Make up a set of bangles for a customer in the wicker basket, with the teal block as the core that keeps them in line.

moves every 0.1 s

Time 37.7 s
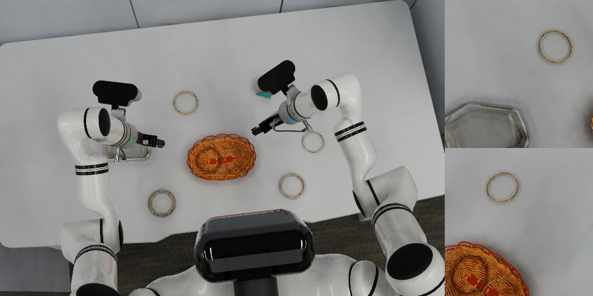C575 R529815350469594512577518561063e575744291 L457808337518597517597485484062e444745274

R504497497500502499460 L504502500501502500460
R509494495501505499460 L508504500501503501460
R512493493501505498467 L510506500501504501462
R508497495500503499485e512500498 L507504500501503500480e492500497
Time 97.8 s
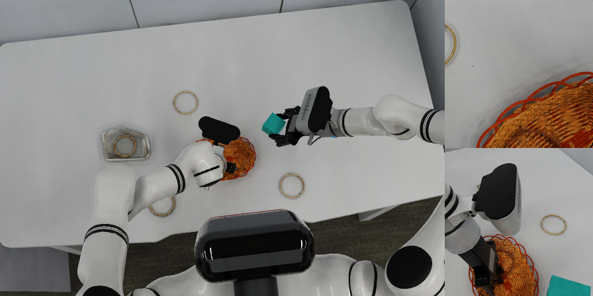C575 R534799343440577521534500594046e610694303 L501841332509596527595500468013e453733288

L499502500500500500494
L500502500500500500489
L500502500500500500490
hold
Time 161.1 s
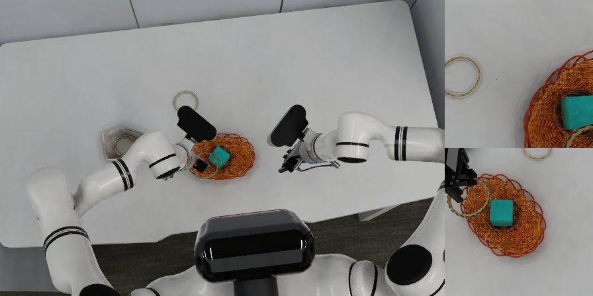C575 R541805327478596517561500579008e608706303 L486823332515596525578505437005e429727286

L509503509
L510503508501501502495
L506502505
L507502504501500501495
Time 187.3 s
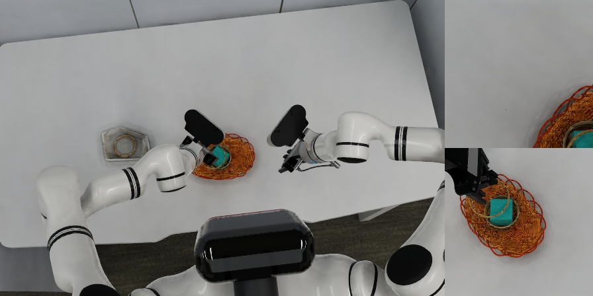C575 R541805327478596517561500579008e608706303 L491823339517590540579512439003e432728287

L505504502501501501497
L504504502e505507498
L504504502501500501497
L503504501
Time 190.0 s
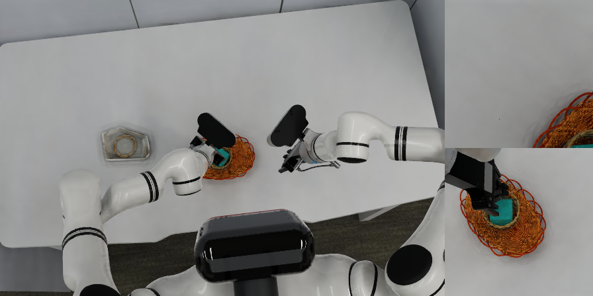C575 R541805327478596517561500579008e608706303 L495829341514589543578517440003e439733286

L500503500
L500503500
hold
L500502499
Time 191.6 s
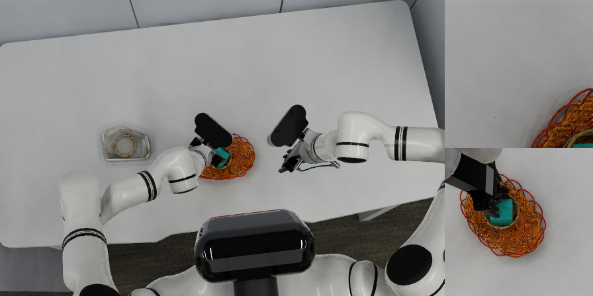C575 R541805327478596517561500579008e608706303 L495833341517590541578513439003e439734285

L497502502497499496497
L498502501496499496497
L498502502496499495497
L499501502497499495497
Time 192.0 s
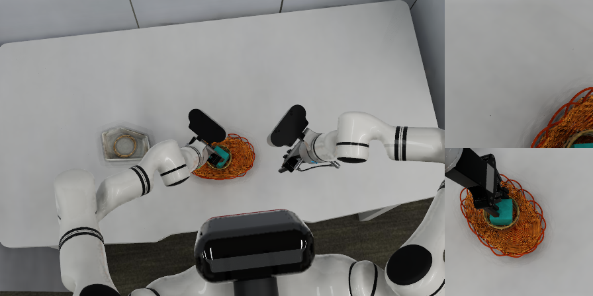C575 R541805327478596517561500579008e608706303 L495834340522591536578506438003e437732286

L498501502497499496497
L498502501497499496497
L498501502499499497497
hold
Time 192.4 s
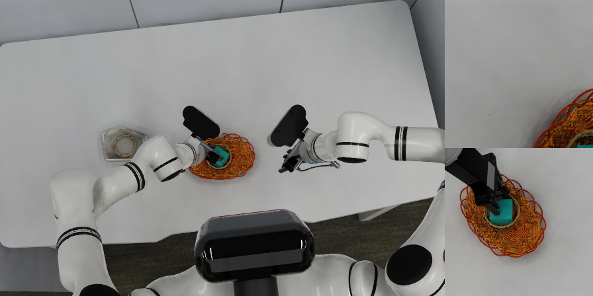C575 R541805327478596517561500579008e608706303 L494834341526590534579500439003e436731286

hold
hold
hold
hold
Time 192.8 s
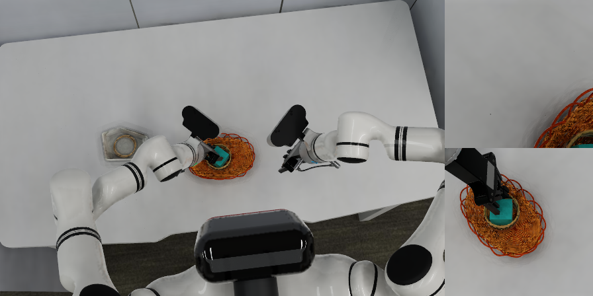C575 R541805327478596517561500579008e608706303 L494834341526590534579500439003e436732286

L499499500500500500514
L499499501500500500505
hold
hold
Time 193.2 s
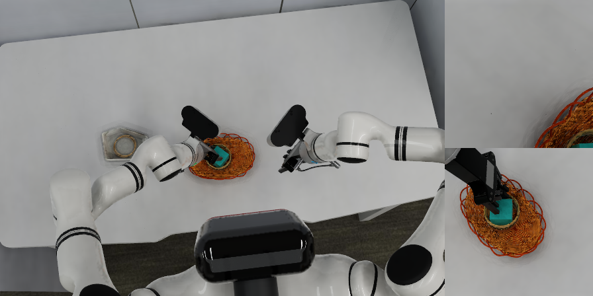C575 R541805327478596517561500579008e608706303 L494834341526590534579500439006e435731286

hold
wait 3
L500496500
L500493500
L500490500
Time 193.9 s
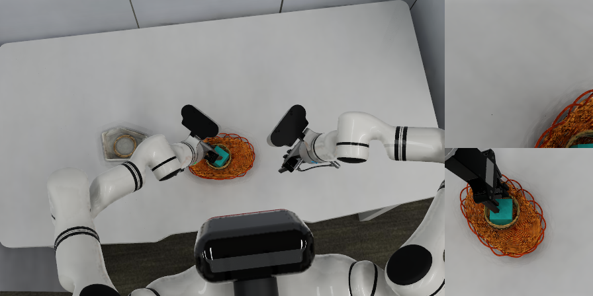C575 R541805327478596517561500579008e608706303 L494833341526590534579500439005e435731286

L499489500
L492483493
L486477487
L478475482
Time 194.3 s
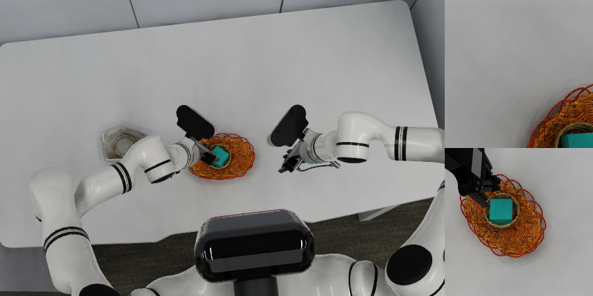C575 R541805327478596517561500579008e608706303 L491824337527590534579499438005e427727285

L474473479
L475477480
L478481484
L485488489
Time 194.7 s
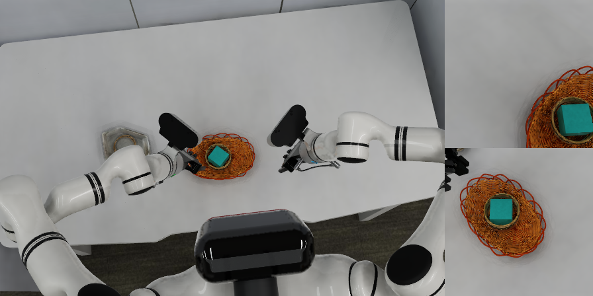C575 R541805327478596517561500579008e608706303 L483816330527590534579500438005e417721281

L490492493
L495496496
L498498499
hold
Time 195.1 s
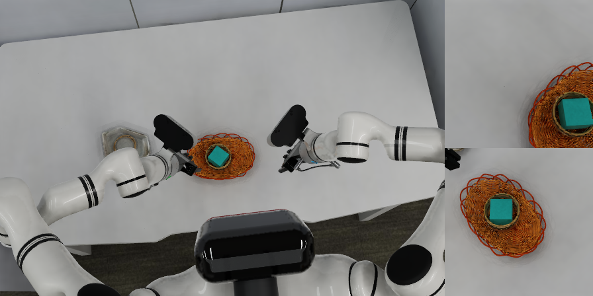C575 R541805327478596517561500579008e608706303 L481814329526590534579500439005e414720280

hold
hold
hold
hold
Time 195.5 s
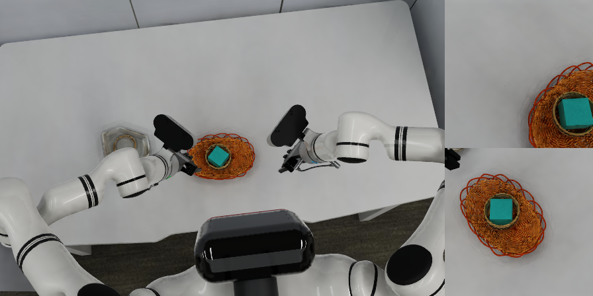C575 R541805327478596517561500579008e608706303 L481814329526590534579500439005e414720280

hold
hold
hold
hold
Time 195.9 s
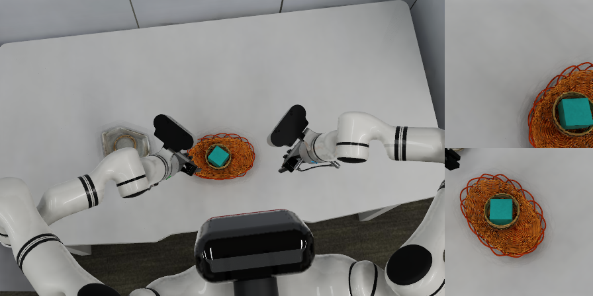C575 R541805327478596517561500579008e608706303 L481814329526590534579500439005e414720280

hold
hold
hold
hold
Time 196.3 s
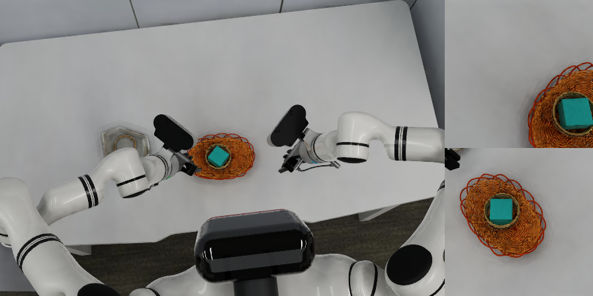C575 R541805327478596517561500579008e608706303 L481814329526590534579500439005e414720280

done
